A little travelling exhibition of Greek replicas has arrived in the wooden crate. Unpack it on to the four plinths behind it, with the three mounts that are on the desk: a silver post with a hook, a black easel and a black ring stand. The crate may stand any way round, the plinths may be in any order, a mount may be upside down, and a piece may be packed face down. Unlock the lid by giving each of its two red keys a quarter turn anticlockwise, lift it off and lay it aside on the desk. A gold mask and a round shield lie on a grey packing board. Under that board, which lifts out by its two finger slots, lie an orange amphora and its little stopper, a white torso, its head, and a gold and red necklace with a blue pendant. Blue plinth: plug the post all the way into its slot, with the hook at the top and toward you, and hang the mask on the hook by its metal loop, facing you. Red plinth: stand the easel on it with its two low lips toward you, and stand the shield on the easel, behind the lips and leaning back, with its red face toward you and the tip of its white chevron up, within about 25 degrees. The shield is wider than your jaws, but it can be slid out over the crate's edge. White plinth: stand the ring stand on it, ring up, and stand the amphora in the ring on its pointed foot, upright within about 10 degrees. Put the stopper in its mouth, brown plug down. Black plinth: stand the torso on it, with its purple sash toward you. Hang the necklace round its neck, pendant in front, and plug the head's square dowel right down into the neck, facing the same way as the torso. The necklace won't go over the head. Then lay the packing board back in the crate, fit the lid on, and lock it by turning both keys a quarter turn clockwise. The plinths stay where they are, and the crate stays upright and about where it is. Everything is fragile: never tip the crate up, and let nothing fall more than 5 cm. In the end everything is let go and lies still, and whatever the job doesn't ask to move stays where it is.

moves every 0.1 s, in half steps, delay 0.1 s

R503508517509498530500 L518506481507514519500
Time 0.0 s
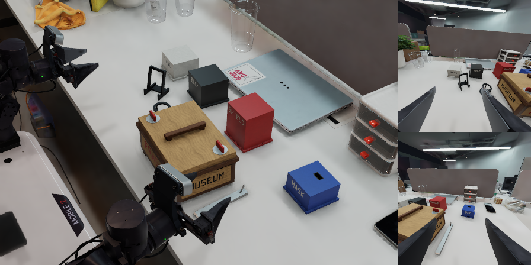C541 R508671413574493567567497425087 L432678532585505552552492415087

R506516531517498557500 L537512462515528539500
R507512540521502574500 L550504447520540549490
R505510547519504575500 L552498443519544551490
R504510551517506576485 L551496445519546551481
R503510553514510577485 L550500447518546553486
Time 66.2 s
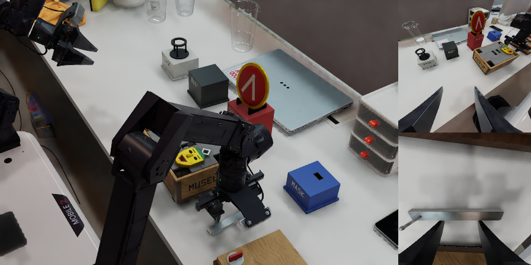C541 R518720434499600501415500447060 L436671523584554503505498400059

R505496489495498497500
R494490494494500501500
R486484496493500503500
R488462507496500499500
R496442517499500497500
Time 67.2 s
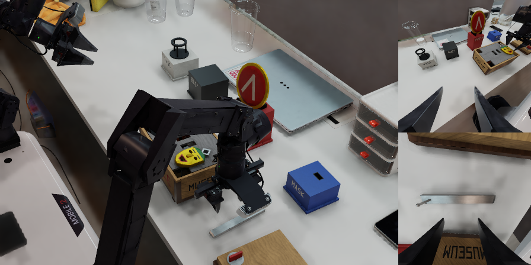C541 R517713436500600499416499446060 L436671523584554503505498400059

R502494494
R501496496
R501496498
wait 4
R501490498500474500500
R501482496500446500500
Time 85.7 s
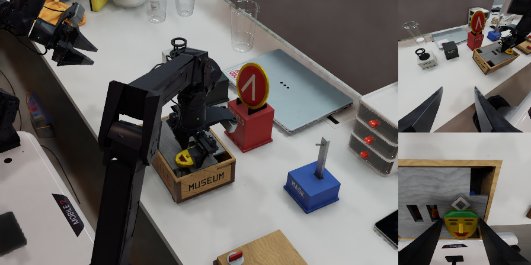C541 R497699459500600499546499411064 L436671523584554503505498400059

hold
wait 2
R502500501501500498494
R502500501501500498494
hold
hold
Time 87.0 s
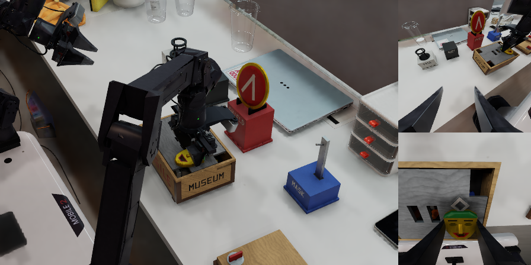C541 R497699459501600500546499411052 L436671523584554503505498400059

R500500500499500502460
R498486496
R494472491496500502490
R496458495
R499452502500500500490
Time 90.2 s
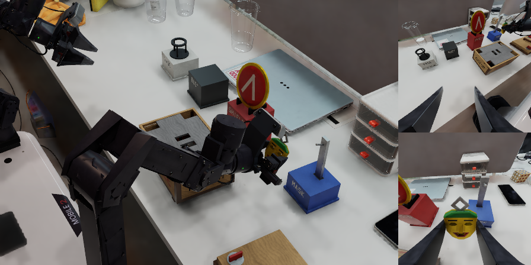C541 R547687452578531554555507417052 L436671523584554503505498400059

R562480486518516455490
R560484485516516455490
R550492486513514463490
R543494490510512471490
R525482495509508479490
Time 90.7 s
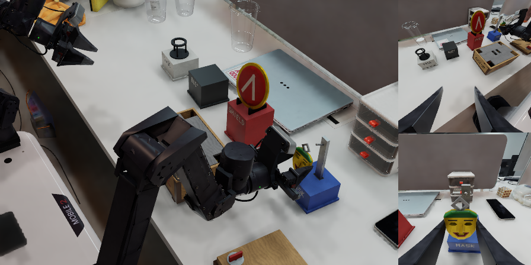C541 R560691449588507547547500412052 L436671523584554503505498400059

R509476497508504488490
R502476497506502492490
R501482498504500493490
R502482497504500493490
R501482498504500493490
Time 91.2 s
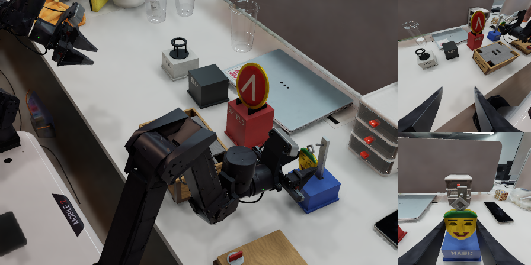C541 R561690449589503546546500411052 L436671523584554503505498400059

R501486498503500495490
R501492498
R501496498
hold
hold
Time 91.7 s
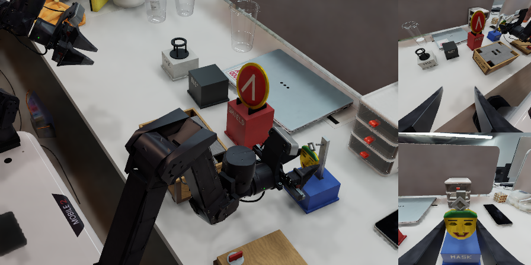C541 R562688449589501545545500411052 L436671523584554503505498400059

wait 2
R501500503
R504500505
R510500507
R515502510
R518506509500502500490
R516508508
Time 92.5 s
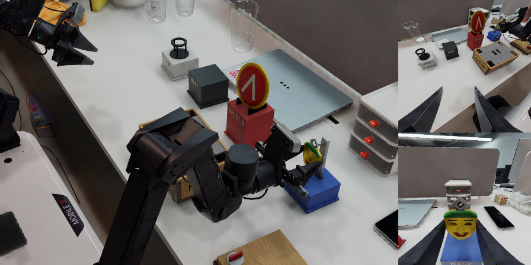C541 R564687450589499545545500411052 L436671523584554503505498400059

R511506505
R512508503
R513512506
R509512504
R507514504
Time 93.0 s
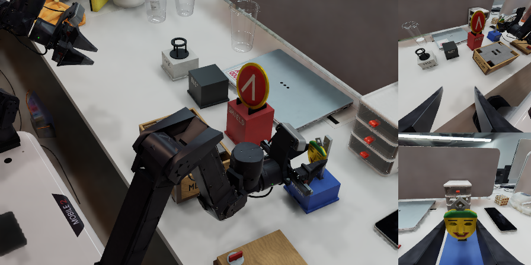C541 R566687451589498545545500411052 L436671523584554503505498400059

R508518503
R505518503
R503508502
hold
hold
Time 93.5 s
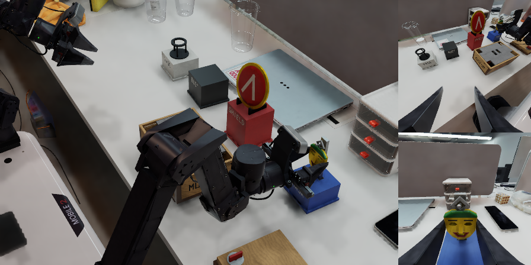C541 R567690452589499545545500411052 L436671523584554503505498400059

hold
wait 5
R500502500500500500517
R500502500500500500517
R500500500500500500514
R500504500
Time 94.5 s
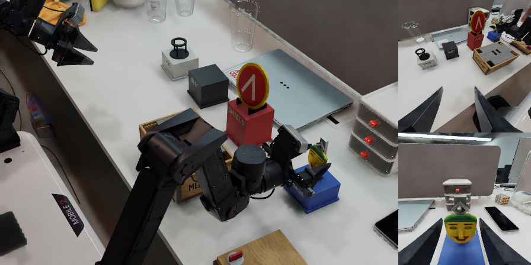C541 R567689452589498545545500411067 L436671523584554503505498400059

R500506500
R500506500
R500504500
R476502489493498503500 L516510487480490516500
R452500478488498507500 L534522474461480529500
R430488465479494510500 L547526462453476541500
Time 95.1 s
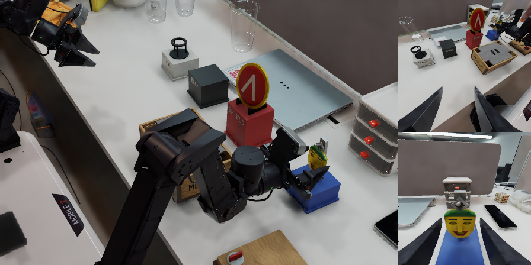C541 R563690450589503546546498411067 L440673519579561499508488401059

R421482457472490513500 L553526453456478545500
R419484448466486516500 L564524440464478550487
R419492448463482519500 L572522432472478553487
R420494447465480520500 L575522430482478553484
R421498445468480522500 L574524432492478552490
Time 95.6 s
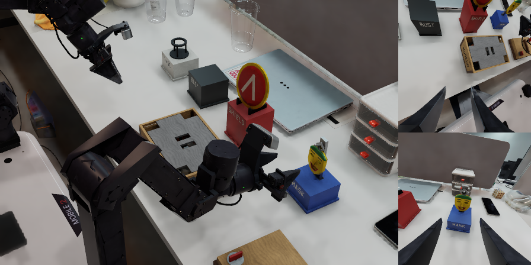C541 R544683438582523553557484419067 L458679503549586486527470409043

R420500444473480523500 L574524432503480545486
R418504446474478524500 L573524433511480541490
R417504445478476526500 L575526435516482534494
R412502444481474528500 L575526437519486529500
R406494442486470529500 L572526442522488522500
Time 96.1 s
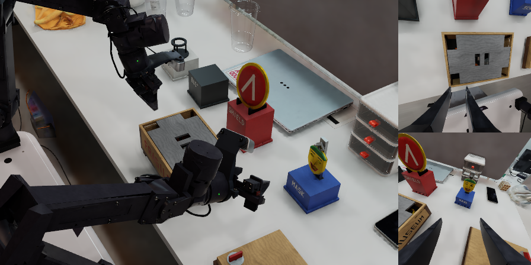C541 R525679424567544560572482433067 L479685484522598495543486411028

R402492442490468529500 L569526447521490516500
R406488440498472528500 L553522461518494509500
R414482438505476525500 L539516473513496506500
R440480446508486517500 L519504493509496504500
R458484458508492513500 L501500506506496502500
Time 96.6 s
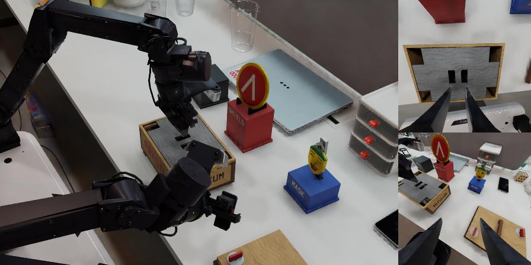C541 R508673409548553570584496445067 L493690472515599504546497411028

R477492480504494508500 L492496512506496502500
R487498498504494505500 L496494509
R493500503 L496492509
R496500502 L496494509
R496500502 L496498507
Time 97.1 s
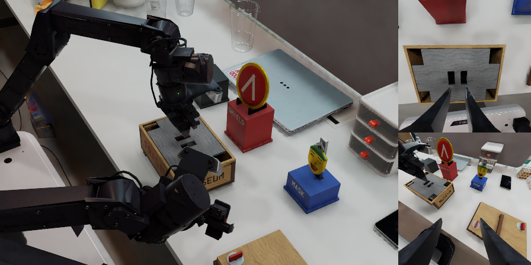C541 R506672406546553571584499446067 L493690473514599506547499412028

R495500504 L498496503
R496500502 L499496502
hold
hold
hold
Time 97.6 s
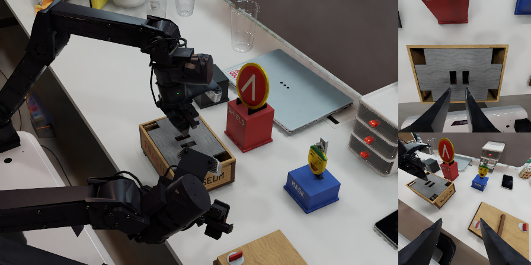C541 R505672406545553572585500447067 L492690474514599507547500412028

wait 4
L506518502499500497500
L512536501
L513542502
L512540503
L507536504
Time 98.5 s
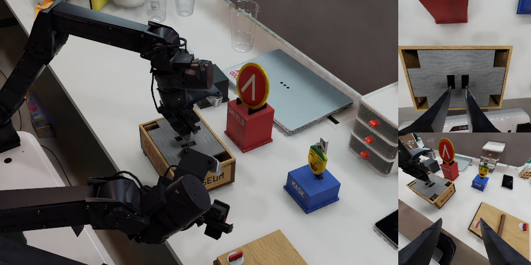C541 R505672406545553572585500447067 L493696474515599507548499412028

L505530503501500503500
L503520502501502503495
L502512501499502502495
L502510501
L500510500
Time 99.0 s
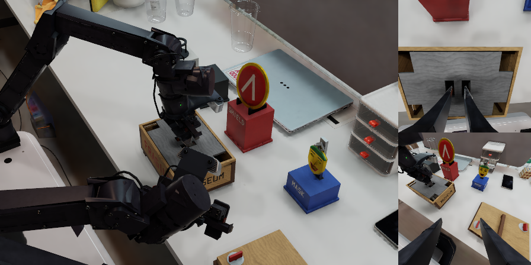C541 R505672406545553572585500447067 L494699475515599508548499412024

L500506500
L500506500
L501506498
L499504497
L499504497
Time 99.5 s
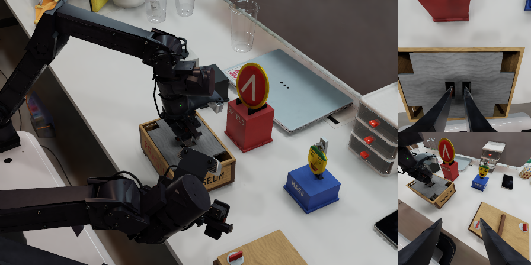C541 R505672406545553572585500447067 L494699475515599507547499412024

L498504499
hold
L500502500502500501477
L500500500502500501477
L500500500500500500488
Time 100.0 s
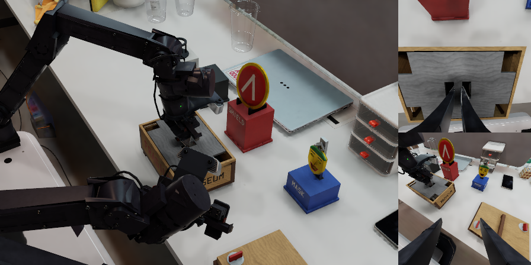C541 R505672406545553572585500447067 L494700475514599507547499412013

L500500500500500500488
L500500500501500498488
L494488501502500501490
L491474503502500504490
L496458502502500501490
L503452499499500497490
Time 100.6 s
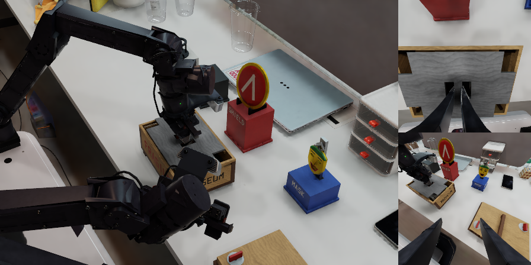C541 R505672406545553572585500447067 L493695475514599507547500412013

L503472499
L500490500
hold
hold
hold
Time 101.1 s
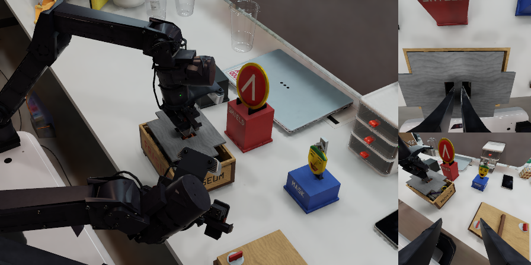C541 R505672406545553572585500447067 L494692475515599507547499412014

hold
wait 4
L478490533500502500490
L457478565500504500490
L447466597500504500490
L447462609
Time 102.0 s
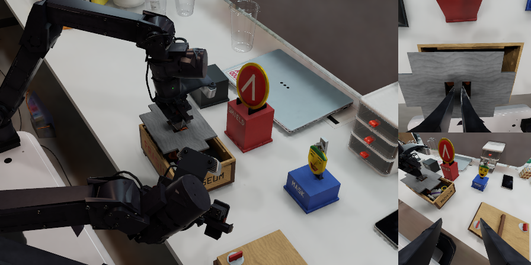C541 R505672406545553572585500447067 L487689485513599507546500411014

L449474613499506497490
L455482614499506494490
L463502617500504493490
L466518619500502493490
L474542600502502494490
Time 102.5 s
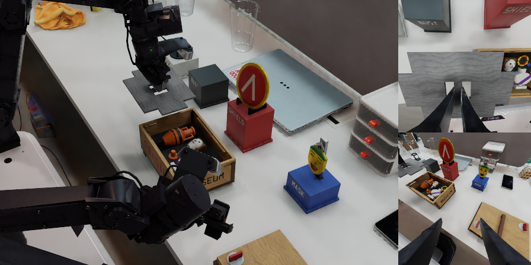C541 R505672406545553572585500447067 L475687514515599507547500412014

L480558580502502494490
L479578556500504493490
L476590547499502494490
L476586532
L479580520501500496490
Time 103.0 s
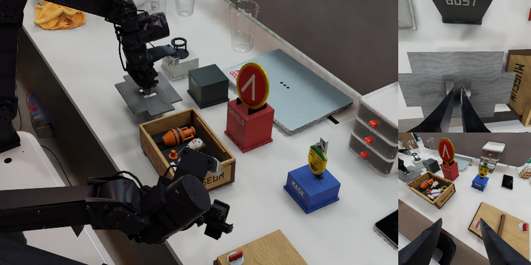C541 R505672406545553572585500447067 L466707529514599507547500412014

L489564509
L498550503499502497490
L502536501
L501528498497500501490
L501516498
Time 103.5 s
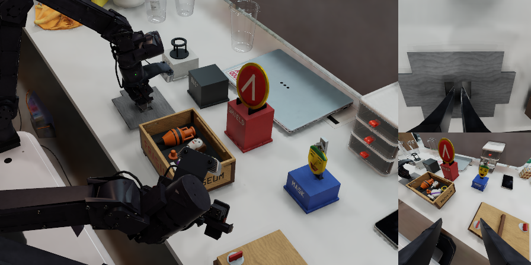C541 R505672406545553572585500447067 L463718530514599507547500412014

L501508498
hold
hold
hold
hold
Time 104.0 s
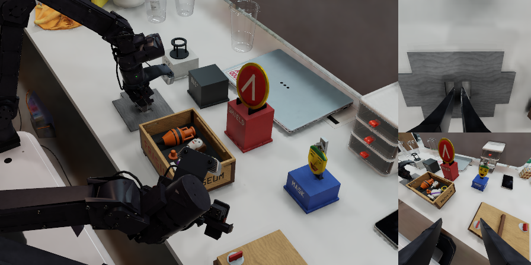C541 R505672406545553572585500447067 L464719529514599507547500412014

hold
L500502500500500500514
L500502500500500500514
L500502500500500500511
L495502504
L495502504
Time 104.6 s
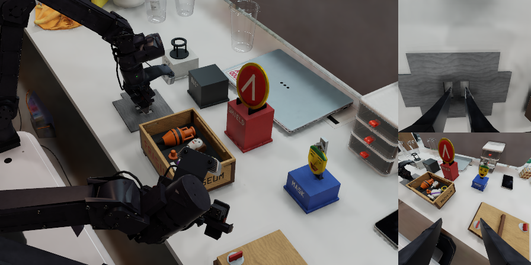C541 R505672406545553572585500447067 L464719529515599506546498411026

L495502504
L497502505
L486484503501498506500
L475466498500498507500
L483438482497496508500
L507418468
L534414438494498501511
L550418418495500504511
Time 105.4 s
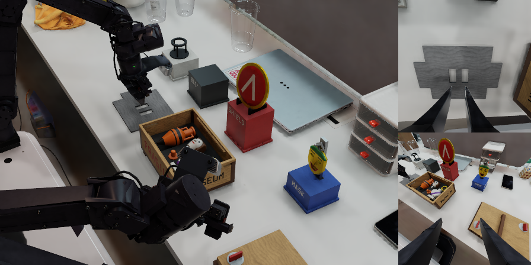C541 R505672406545553572585500447067 L463706525510599507548501412031

L555434410494500506512
L547452416493500507507
L535466430493498507508
L529470438494498508505
L529474438494496508508
